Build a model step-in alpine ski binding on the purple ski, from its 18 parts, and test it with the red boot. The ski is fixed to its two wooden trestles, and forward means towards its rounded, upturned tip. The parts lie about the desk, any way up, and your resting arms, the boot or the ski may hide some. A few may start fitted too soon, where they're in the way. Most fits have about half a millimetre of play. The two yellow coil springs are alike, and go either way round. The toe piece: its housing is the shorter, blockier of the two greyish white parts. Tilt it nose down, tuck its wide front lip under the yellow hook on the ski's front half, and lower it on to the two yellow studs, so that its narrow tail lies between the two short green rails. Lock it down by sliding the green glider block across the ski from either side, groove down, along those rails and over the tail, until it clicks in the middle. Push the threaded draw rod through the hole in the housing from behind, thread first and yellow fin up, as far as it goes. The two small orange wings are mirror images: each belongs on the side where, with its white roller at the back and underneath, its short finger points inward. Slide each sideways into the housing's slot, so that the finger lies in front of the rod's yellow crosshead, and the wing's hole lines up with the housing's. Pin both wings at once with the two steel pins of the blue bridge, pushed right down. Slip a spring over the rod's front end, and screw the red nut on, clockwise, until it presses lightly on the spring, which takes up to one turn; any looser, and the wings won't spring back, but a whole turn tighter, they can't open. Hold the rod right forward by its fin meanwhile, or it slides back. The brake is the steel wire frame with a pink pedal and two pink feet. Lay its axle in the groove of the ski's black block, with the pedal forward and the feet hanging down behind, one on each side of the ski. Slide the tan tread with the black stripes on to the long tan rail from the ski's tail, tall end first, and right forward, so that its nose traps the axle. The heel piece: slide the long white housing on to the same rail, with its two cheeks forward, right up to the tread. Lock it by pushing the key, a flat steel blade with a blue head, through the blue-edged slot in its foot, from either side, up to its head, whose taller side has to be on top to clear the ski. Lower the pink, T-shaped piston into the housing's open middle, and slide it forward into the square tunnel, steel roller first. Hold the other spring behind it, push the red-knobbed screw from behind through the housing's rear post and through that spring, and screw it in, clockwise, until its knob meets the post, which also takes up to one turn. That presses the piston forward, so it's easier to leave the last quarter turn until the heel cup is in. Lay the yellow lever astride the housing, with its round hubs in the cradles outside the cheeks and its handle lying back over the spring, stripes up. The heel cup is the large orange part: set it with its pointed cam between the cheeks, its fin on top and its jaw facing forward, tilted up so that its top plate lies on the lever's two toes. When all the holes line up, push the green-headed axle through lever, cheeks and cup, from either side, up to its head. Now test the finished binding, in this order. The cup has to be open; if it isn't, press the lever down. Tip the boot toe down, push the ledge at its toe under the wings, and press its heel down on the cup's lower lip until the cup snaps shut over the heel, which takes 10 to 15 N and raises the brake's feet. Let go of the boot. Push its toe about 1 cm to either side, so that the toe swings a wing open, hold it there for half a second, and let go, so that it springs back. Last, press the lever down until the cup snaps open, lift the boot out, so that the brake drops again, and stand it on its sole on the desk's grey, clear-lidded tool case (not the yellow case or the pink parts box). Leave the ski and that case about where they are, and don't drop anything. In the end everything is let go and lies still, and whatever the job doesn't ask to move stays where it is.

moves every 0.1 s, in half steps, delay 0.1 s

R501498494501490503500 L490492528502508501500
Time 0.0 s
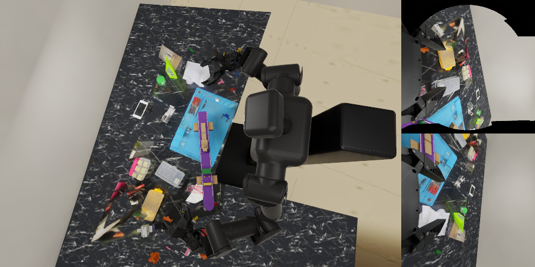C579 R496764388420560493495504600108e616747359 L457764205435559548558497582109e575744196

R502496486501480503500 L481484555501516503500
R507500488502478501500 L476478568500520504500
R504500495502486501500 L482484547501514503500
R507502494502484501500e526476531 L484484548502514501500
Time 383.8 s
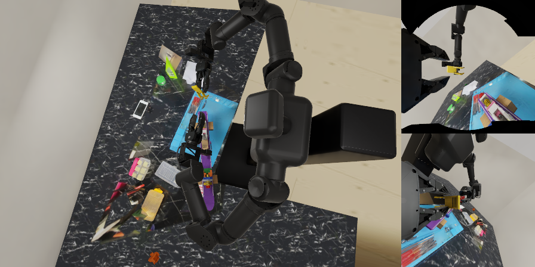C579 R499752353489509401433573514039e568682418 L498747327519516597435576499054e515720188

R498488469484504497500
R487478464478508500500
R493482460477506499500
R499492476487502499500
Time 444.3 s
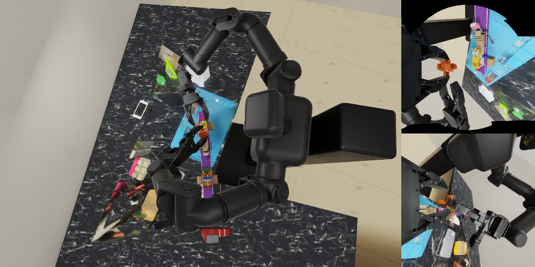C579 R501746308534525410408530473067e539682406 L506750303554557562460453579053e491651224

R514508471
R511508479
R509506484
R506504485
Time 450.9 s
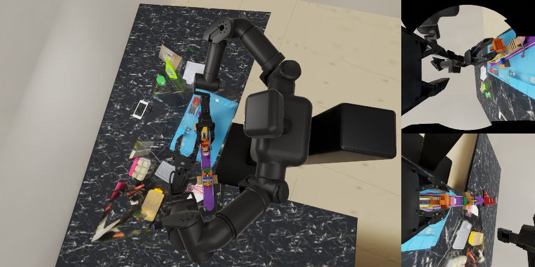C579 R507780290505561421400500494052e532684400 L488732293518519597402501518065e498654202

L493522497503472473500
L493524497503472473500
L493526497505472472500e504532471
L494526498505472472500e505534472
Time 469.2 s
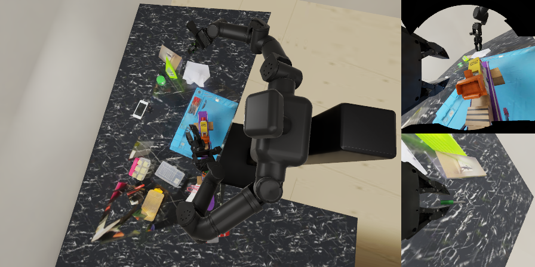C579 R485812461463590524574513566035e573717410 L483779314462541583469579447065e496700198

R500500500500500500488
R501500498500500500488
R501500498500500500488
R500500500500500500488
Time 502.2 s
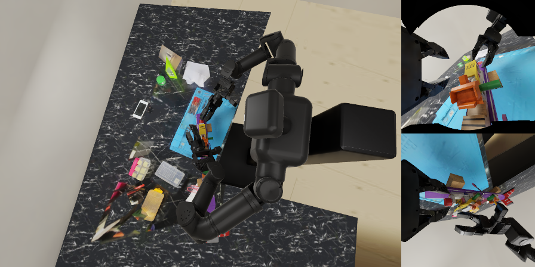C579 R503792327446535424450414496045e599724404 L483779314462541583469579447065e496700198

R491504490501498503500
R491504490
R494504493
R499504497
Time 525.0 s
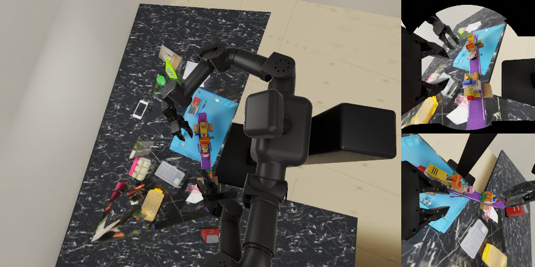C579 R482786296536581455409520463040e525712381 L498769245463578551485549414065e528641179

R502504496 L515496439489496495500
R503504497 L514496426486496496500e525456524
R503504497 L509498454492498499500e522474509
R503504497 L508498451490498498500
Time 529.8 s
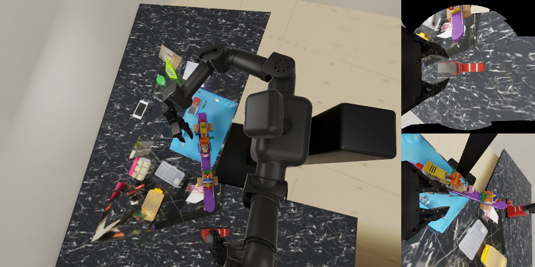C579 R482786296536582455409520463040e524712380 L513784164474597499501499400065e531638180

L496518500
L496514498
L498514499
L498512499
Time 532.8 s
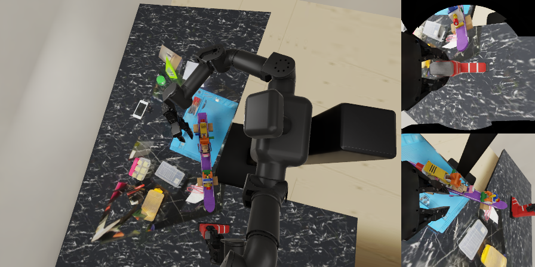C579 R482786296536582455409520463040e524712380 L508772177473596509489506401046e532629189

L473448580511522505490
L479462569507518503490
L481466566507518505490
L487478540505512504490
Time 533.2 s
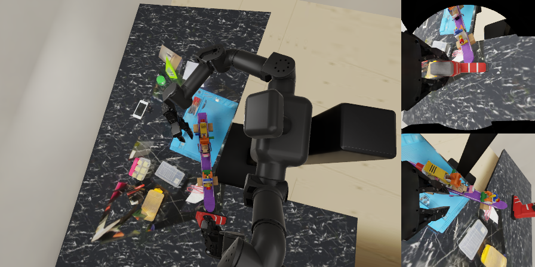C579 R482786296536582455409520463040e524712380 L504764192473594519474512404046e534621197

L487480540506512502490
L487474557507516503490
L484470569508520506490
L488480543505512504490
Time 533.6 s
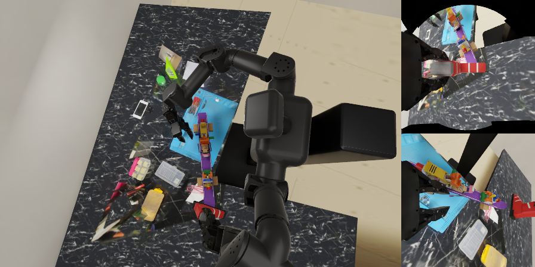C579 R482786296536582455409520463040e524712380 L502759203473593526464516408046e536618202

L490482544503514503490
L490476559505520504490
L489472571507522505490e530486511
L491482542505512504490e530492495
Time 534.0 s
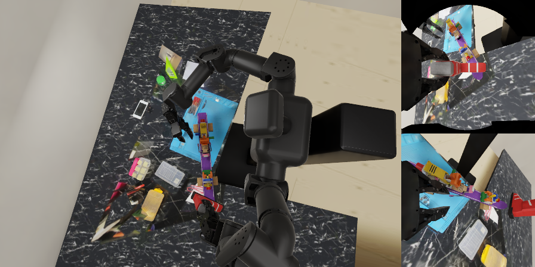C579 R482786296536582455409520463040e524712380 L501755213475591532453518413046e538615205

L492482544505514504490
L494478560505520504490
L495474574507526505490
L495484543503516503490e526498489
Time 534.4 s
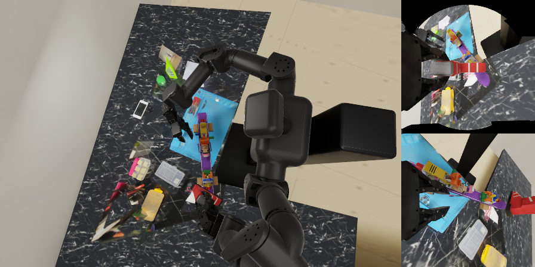C579 R482786296536582455409520463040e524712380 L500751225478589539442520421046e542614206

L496486544502516505490e529500482
L495480563505522509490
L498478571506524507490
L499480569503526508490
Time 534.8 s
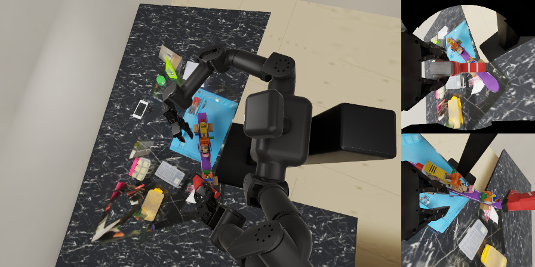C579 R482786296536582455409520463040e524712380 L500749235480588543431519430046e545613205

L503480571503528508490e516502487
L504484562501524507490e518506479
L502482566502526510490
L506484572502530510490
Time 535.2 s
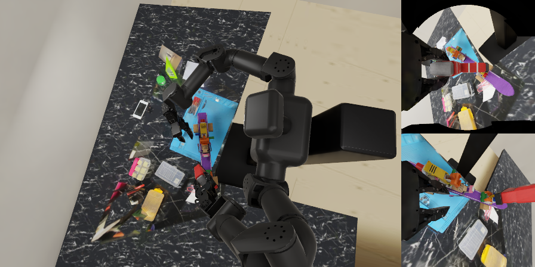C579 R482786296536582455409520463040e524712380 L501746248484587548419516444046e546613205

L506488557501524507490
L509494556501524507490e489506491
L511494566500530511490e482508490
L510494552501524507490
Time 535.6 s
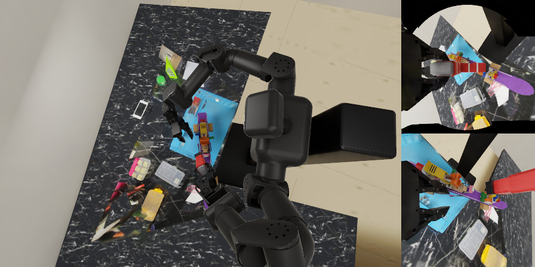C579 R482786296536582455409520463040e524712380 L503744261488585551409511461046e543614205

L513502551499524508490
L513510562498528510490
L515508547499522506490
L513514536499518506490e460514502
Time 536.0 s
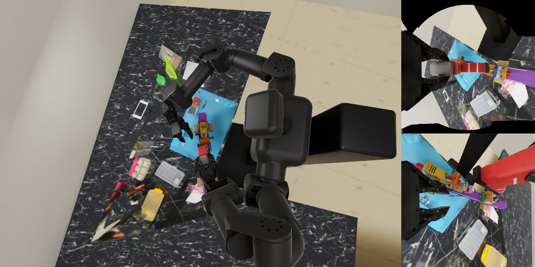C579 R482786296536582455409520463040e524712380 L506745271492585552403505476046e536615207

L509520536499520508490e452518506
L512520538499520506490
L506516531499514506490
L504510517499508502490
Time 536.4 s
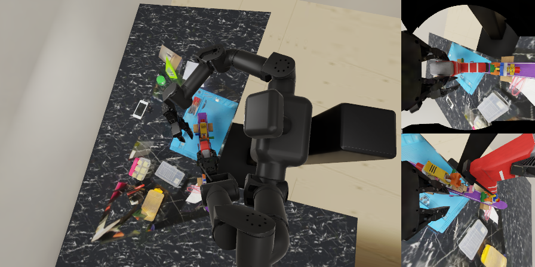C579 R482786296536582455409520463040e524712380 L508749278493585552401500488046e529618209

L501512507
L496514505499502502490
L498514506
L498512504e479514493
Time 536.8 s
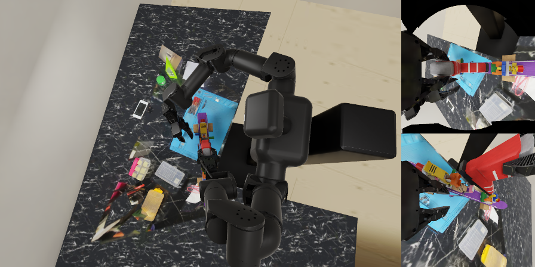C579 R482786296536582455409520463040e524712380 L508752279494585552401499489046e524619211

L498510504502502501490e482514490
L496510505
L497510503
L497510503499502502490
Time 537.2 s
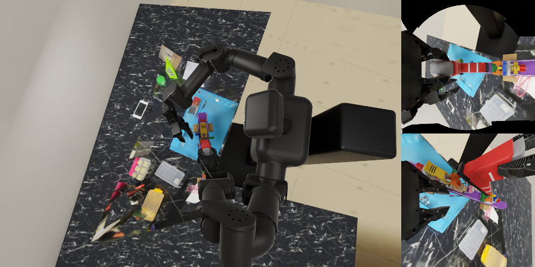C579 R482786296536582455409520463040e524712380 L508754279494585552400499490046e521622211

L497506503
L497502501
L497498501
L495498502
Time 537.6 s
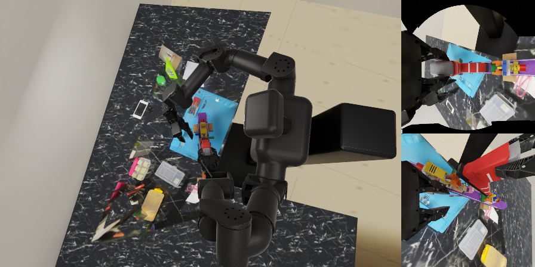C579 R482786296536582455409520463040e524712380 L508755279494585552400499491046e519622211

L495498502
L497498501
hold
L496498500
L496498500
hold
L497498501
L497498503
L497498501
L497500501
L495498502
L494496504
L495498502
L496502500
L497510497504498502490
L499516493
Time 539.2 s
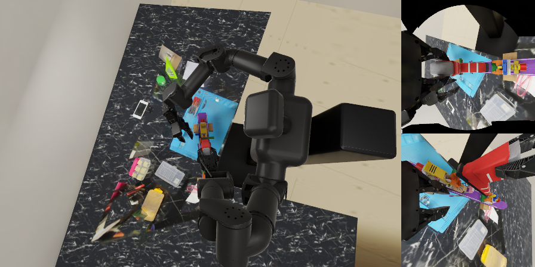C579 R482786296536582455409520463040e524712380 L508755279493585553400498492046e518623211

L501518492
L497510497
L497508497502500501490
L497508497
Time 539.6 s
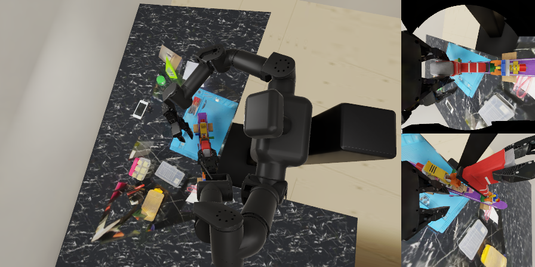C579 R482786296536582455409520463040e524712380 L508758278493584554400498491046e516626209

L498510495
L497510497503500499490
L497510497
L499510497
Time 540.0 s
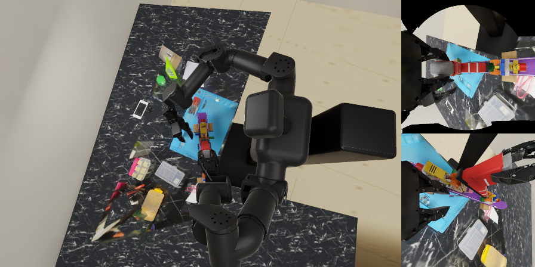C579 R482786296536582455409520463040e524712380 L508760277494584555400498491046e514628207

L498504499
hold
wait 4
L498502499
hold
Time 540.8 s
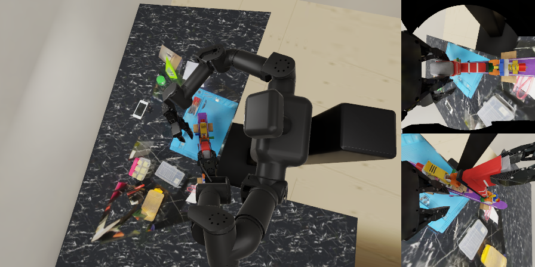C579 R482786296536582455409520463040e524712380 L508760277494583555400498491046e513629207

L500510496496500500490
L501514492491500501490
L502510494
L502508494496500500490
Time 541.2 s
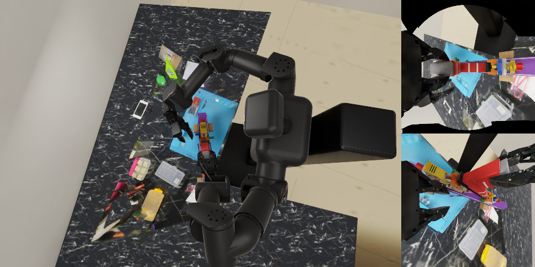C579 R482786296536582455409520463040e524712380 L508762276493585552400498491046e512629209

L501512492494500499490
L503512493494500499490
L501510492494500499490
L502508490492500499490
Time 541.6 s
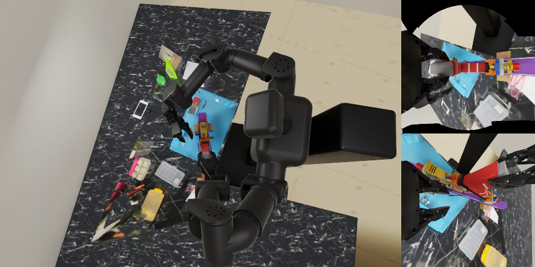C579 R482786296536582455409520463040e524712380 L508764275493587549400498491046e511629211

L502510490492500499490
L501506494
L500504496
L499504497
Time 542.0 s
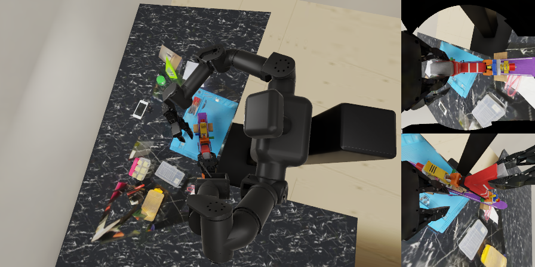C579 R482786296536582455409520463040e524712380 L508765274494588546400498491046e511628213

L501504498
L501502498
hold
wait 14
L498506504494500498490
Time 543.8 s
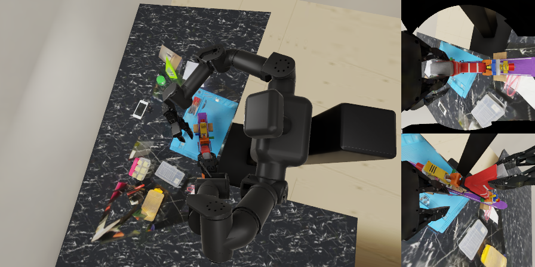C579 R482786296536582455409520463040e524712380 L508765274494589546400498491046e510628215

L499514508488502497490
L500516511486502496490
L500516511487502499490e484508528
L502514510487502499490e483512514
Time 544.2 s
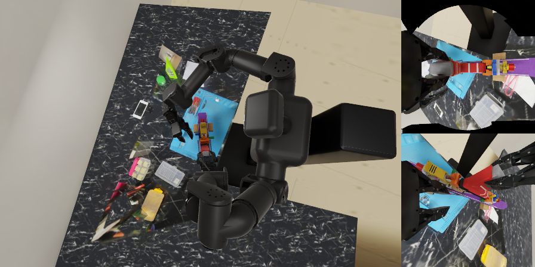C579 R482786296536582455409520463040e524712380 L508768276495592538400499491046e508628222

L501512509490500498490
L499512508492500499490
L498508504
L498506504496500500490e488516488
